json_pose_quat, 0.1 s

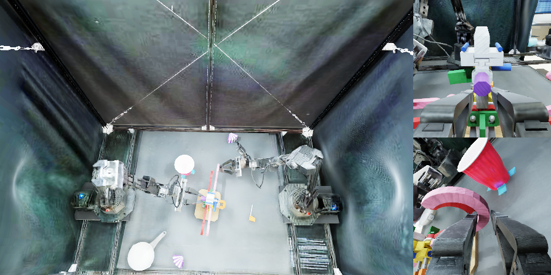R 161 -62 91, -5 98 -20, 71 -11 -70, 14. L -2 28 134, -16 -99 -2, -99 16 0, 19. Camera -219 16 1240, 44 -1 -90, 1 -100 1
{"right": {"position": [0.161, -0.062, 0.091], "rotation": [0.591, -0.708, -0.311, -0.228], "gripper": 0.014}, "left": {"position": [-0.002, 0.028, 0.134], "rotation": [0.532, 0.462, -0.544, 0.456], "gripper": 0.019}}

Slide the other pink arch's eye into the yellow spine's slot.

{"right": {"position": [0.156, -0.060, 0.087], "rotation": [0.594, -0.709, -0.309, -0.220], "gripper": 0.000}, "left": {"rotation": [0.533, 0.462, -0.543, 0.456], "gripper": 0.008}}
